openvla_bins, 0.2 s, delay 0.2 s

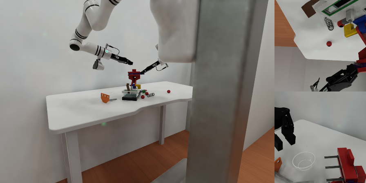R 35 -131 996, -83 49 27, 22 -16 96, 16. L -44 -178 892, 83 23 50, -49 -13 86, 16. Camera 273, 0 -97 -24

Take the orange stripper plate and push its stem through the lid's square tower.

129 129 129 128 126 130 9 128 128 128 128 128 128 62
